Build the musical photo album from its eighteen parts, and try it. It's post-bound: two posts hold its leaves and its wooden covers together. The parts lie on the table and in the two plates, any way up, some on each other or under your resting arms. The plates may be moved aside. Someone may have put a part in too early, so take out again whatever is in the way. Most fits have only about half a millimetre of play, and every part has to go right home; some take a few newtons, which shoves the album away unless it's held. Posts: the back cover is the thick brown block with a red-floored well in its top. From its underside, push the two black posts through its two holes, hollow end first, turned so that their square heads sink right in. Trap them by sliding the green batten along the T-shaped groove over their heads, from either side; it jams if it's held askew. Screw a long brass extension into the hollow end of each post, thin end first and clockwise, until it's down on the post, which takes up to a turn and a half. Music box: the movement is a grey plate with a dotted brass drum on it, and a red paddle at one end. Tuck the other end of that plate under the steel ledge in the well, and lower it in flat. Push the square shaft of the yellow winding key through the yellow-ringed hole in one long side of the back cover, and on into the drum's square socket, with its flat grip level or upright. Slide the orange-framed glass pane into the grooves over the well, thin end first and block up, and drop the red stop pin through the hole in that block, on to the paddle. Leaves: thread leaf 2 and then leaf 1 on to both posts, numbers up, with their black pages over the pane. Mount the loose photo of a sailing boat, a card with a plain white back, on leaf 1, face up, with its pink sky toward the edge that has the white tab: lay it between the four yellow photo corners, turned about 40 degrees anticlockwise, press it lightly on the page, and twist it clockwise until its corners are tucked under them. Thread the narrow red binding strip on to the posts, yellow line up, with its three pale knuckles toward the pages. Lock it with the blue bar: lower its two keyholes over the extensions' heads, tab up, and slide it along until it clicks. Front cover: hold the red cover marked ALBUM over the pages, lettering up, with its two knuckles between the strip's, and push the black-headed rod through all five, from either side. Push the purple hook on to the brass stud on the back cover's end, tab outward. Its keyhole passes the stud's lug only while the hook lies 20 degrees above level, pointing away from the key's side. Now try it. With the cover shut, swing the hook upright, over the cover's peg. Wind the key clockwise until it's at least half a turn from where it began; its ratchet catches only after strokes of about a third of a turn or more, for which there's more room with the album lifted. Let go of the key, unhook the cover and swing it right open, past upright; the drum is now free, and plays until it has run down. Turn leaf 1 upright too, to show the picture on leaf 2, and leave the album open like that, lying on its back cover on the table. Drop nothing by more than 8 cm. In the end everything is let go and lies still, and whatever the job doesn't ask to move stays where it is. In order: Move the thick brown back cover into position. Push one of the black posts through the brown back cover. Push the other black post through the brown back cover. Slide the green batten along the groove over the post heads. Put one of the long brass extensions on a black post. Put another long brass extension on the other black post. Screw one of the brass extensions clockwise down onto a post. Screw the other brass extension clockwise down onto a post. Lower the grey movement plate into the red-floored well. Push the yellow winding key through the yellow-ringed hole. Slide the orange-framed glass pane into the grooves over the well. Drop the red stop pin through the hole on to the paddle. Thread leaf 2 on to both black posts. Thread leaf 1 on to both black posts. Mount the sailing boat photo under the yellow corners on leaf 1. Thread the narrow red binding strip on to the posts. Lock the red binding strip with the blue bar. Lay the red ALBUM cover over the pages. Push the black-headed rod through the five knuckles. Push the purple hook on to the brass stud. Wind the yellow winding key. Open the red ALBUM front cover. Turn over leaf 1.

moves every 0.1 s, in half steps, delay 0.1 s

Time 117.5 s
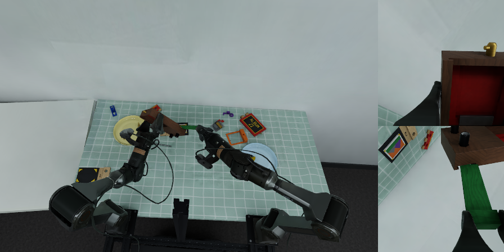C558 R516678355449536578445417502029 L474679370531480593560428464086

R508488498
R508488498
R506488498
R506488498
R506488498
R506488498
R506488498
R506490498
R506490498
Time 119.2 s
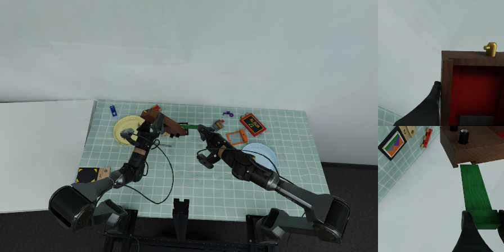C558 R517677354449535579445416501029 L474679370532479592559428463086

R500496498 L496504502
R500496498 L496504502
R498496498 L496504502
L496504502
R498496498 L496504502
L496504502
L496504502
R498496498 L496504502
L496504502
L496504500500498504490
L496504500
L496504500
L498504500
L496504500
L496504500
L496504500
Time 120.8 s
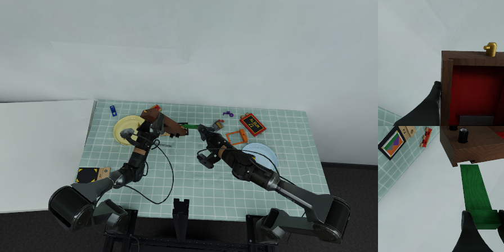C558 R517676354449534579446416501029 L474679370532479592560429463086

L498504500
L498504500
L498504500
L498504500
L498504500
L498504500
L498504500
L498504500
L498504500
L498504500
L498504500498500498490
L498504500
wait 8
R500502498
R496504498502502500490
R496506496
R496510496502504498490
R500518498500506496490
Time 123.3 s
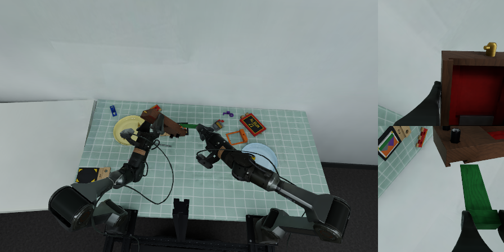C558 R516675354447532579447415499029 L474679370532480592560429463086

R502522500500506496490
R504524502498506494490
R504526502498506494490
R504524502498504494490
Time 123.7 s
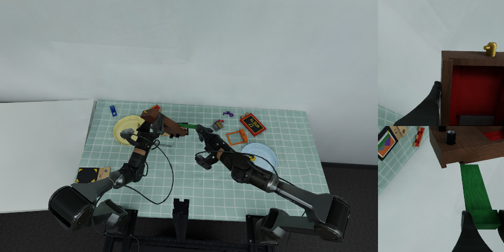C558 R515674353448530580448414498029 L474679370532480592560429463086

R504524504498504494490
R504524504498504492490
R504524504496504492490
R504524504496504492490
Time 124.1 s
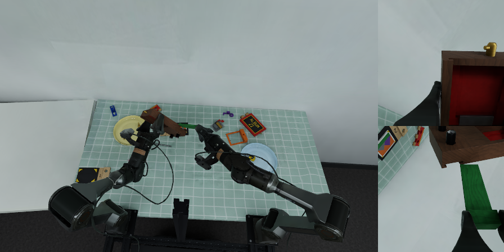C558 R515674353448530580448414498029 L474679370532480592560429463086

R502524504496504494490
R502524504496504494490
R502522504496504494490
R504522504498504494490
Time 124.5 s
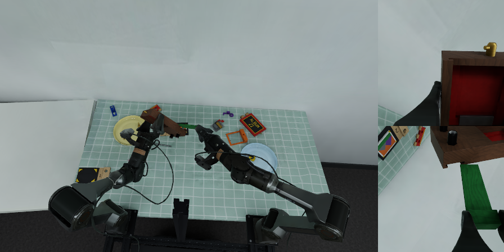C558 R515675353448530580448415498029 L474679370532480592560429463086

R504522504498504494490
R504522506496504494490
R504522506496504494490
R504522504498502494490
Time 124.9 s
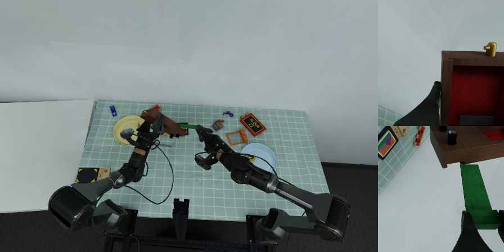C558 R515674353448530580448415498029 L474679370532480592560429463086

R502522504496502494490
R502524502498502494490
R502524500498502494490
R502524500498502494490
R502524498498502494490
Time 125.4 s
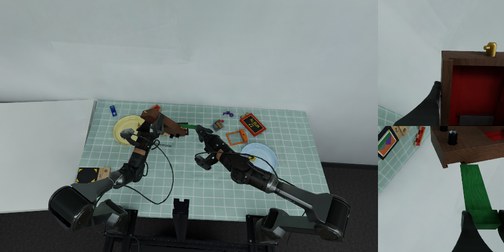C558 R515675353448530580448415498029 L474679370532480592560429463086

R504524498498502492490
R506526500498502492490
R510524501498504492490
R512526501498504492490
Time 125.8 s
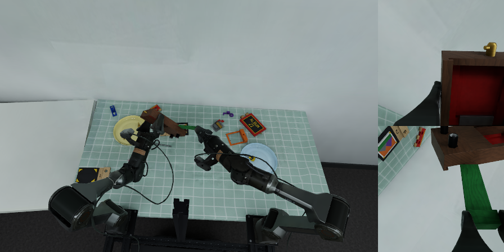C558 R515675352448530580447415498029 L474679370532480593560429464086

R514524501498504492490
R514526501498504492490
R514524503498504492490 L498496500
R514524503498504492490 L498496500
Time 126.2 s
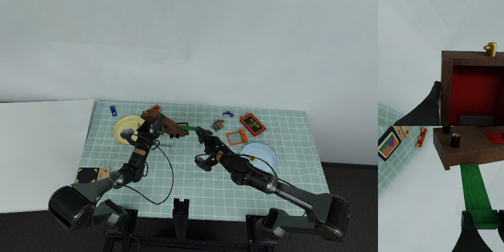C558 R515676352448531580447415498029 L474680370532480593560429464086

R514522503498504492490
R512522503498504492490
R512520503498504494490
R510520503498504494490
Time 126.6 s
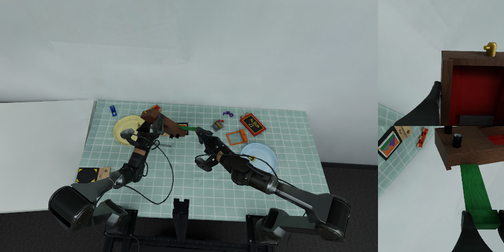C558 R515676352448531580446416497029 L474680370532480593560429464086

R512520503498504494490
R510520503498506494490
R510520503498504494490
R510520503498504494490
R510520503498504494490
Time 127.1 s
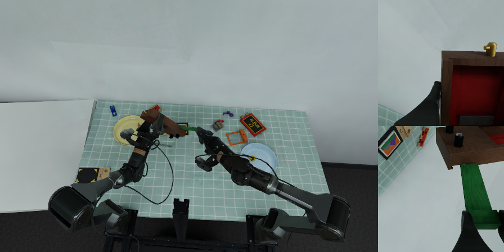C558 R515677352449531580445416498029 L474680370532480593560429464086

R510518503498504494490
R510518501498504494490
R510520501498504494490
R510520503498504494490
R508514501496504496490
R506508500496504498490
R504504500496506498490
R504498502496506500490
R506500504496506500490
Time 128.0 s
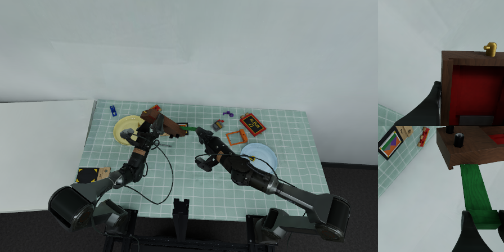C558 R516676352449531580446416499030 L474679370532480593560428464086

R508504507
R510508507
R510508507
R510506507
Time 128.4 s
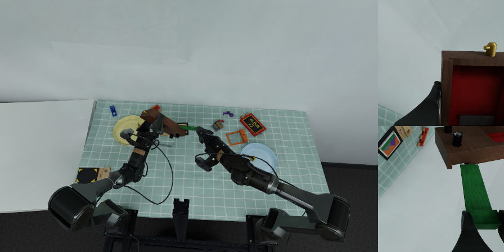C558 R516676352450532580446416500030 L474679370532480593559428464086

R508506505
R506506504
R506506504
R506506504
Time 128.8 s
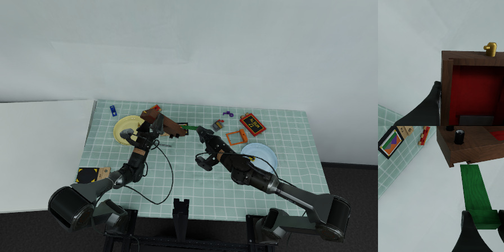C558 R516676352450532581446416500030 L474679370532480593559428464086

R506506504
R506506504
R506506504
R504506502
R504504502
R504504502
R502504502
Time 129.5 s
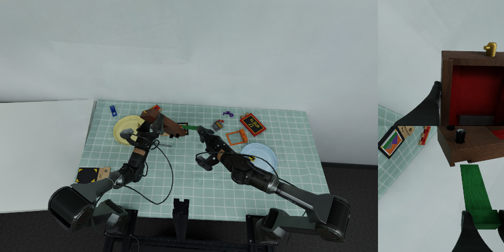C558 R517676353451532581446416501030 L474679370532480593559428464086

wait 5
R502502500
R500502500502500498490
hold
hold
hold
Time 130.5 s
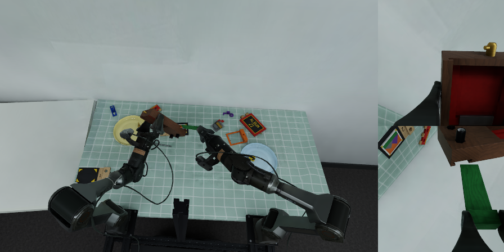C558 R517676353451532581446416501030 L474679370532480593560428464086

hold
hold
hold
hold
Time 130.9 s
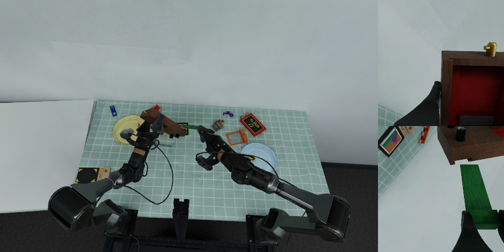C558 R517676353451532581446416500029 L474679370532480593560428464086

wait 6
R500502498
hold
hold
hold
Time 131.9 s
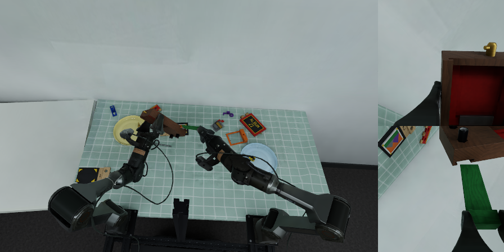C558 R517677353451532581445416500029 L474679370532480593560428464086

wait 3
R498500500
R496502502
R494502502
R494504502
R494506502
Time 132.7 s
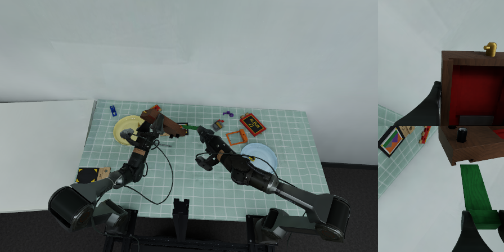C558 R517676353451532581446416500029 L474679370532480593560428464086

R494506504
R494504504
R496504502
R496502502
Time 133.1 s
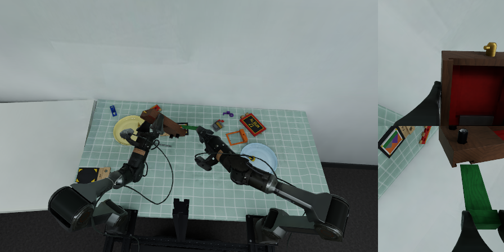C558 R516677353451532581445416500029 L474679370532480593560428464086

hold
hold
hold
hold
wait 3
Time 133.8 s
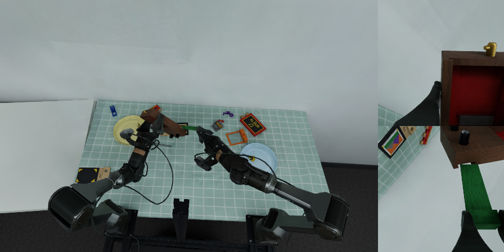C558 R516678353451533581445416501029 L474679370532480593560428464086

R500498500498500500490
hold
hold
hold
hold
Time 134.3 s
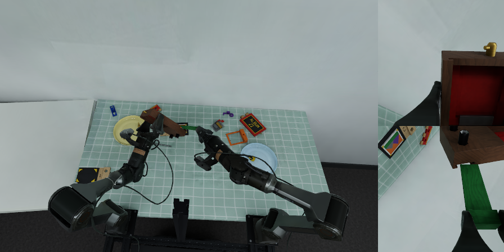C558 R516677353451533581445417501029 L474679370532480593560428464086

hold
hold
R498500498
R498500498502500500490
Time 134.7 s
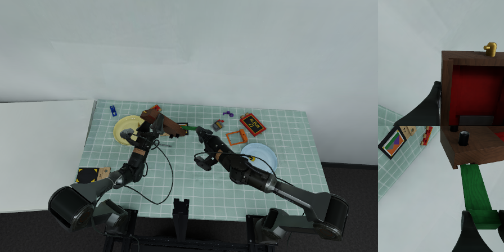C558 R516677353451533581445417501029 L474679370532480593560428464086

R500500498
R500502496
R502504496502500496490
R504506496
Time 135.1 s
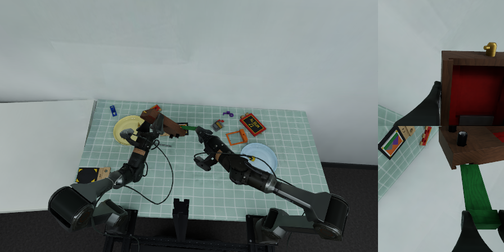C558 R516677353451533581445416501029 L474679370532480593560428464086

R506508498500502494490
R506508498500502494490
R506508498
R504506498
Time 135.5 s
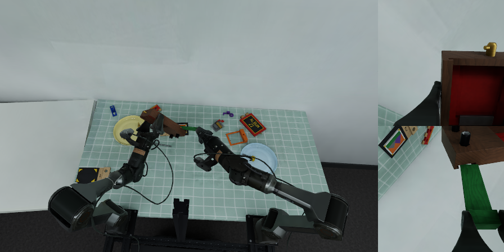C558 R516678352452534581443418501029 L474679370532480593560428464086

R504504498
R504504498
R504504498
R502504498
R502504498
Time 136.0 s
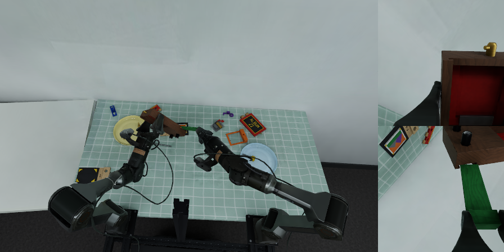C558 R516678352452534581443418501029 L474679370532480593560428464086

R504504498
R504504498
R502504498
R502504498
R504504498
R504504498
R502504498
R502504498
R504504498
R504504498
R502504498
R502506498
R504504498
R504504498
R504504498
R504504498
R504504498
R504504498
R502504498
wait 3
R498496500498502494490
R494494500495502488490
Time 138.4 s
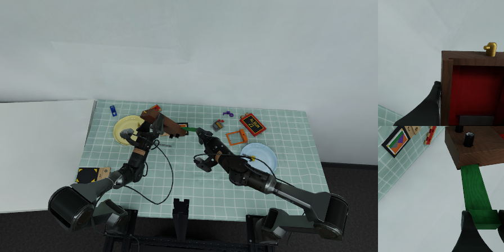C558 R516679352453535581442418501029 L474679370532480593560428464086

R490490503495502484490
R486492503493502484490
R484494503493504482490
R484494503493504482490
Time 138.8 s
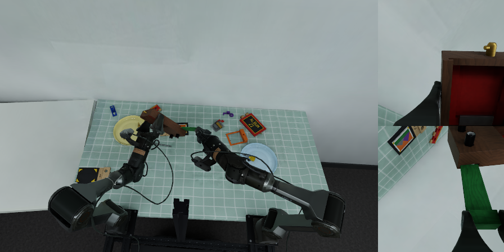C558 R515677352457540581436423505029 L474679370532480593560428464086

R484494505493502484490
R486496505495502486490
R488498505495502488490
R490500503497502490490
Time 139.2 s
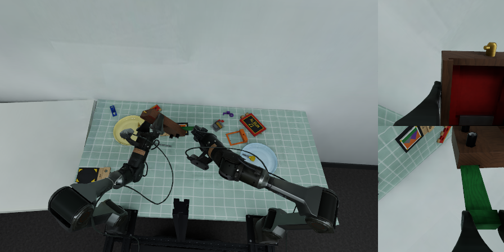C558 R514676353463546580430429509029 L474679370532480593560428464086

R490504505498500494490
R488506507
R489508509
R489508509
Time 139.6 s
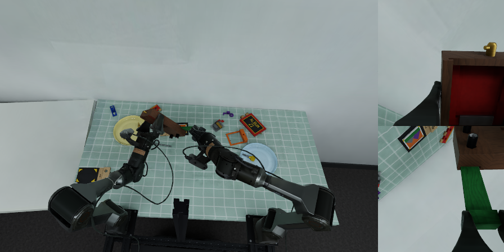C558 R513676353464548580429431510029 L474679370532480593560429464086

R489508509500500500490
R487508509
R489506509
R489504509
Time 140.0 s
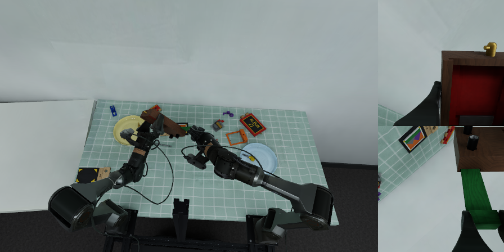C558 R512677354465549580429431511029 L474680370532480593560429464086

R490502507
R490502507
R492502506
R492502506
R492500506
R492500506
R492500506
R492502506
R492500506
R494500504
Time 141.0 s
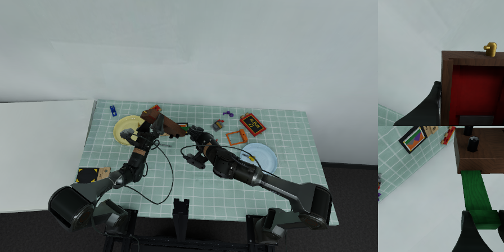C558 R511678354465549580428431511029 L474680370532480593560429464086

R494498504
R494498504
R494498504
R494498504
R496498504
R496498502
R498498502
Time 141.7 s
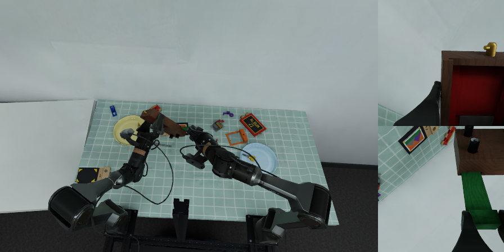C558 R511678354465549580428431511029 L474680370532480593560429464086

hold
hold
hold
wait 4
R492506504
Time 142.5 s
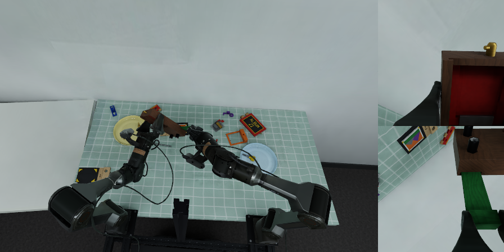C558 R511678355464548580428431510029 L474679370532480593560429464086

R485516509
R481520511
R479522513
R479522513
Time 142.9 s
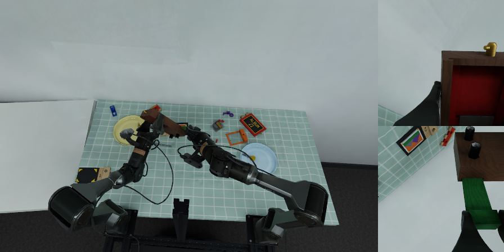C558 R508681356465549580428431510029 L474679370532480593560429464086

R479522513
R479524511
R477528513 L506500500
R477530511 L508500498
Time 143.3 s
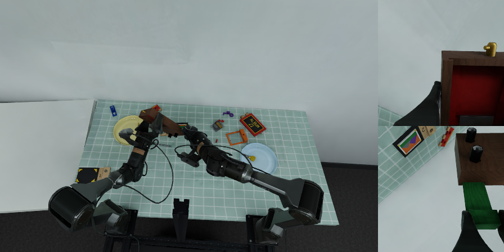C558 R506683358465547581429430509029 L472680371530480593562430465086

R477532509 L512498495500506496490
R474534508 L514494493502506496490
R474534508 L516492493502508494490
R476530503 L517490491501510492490
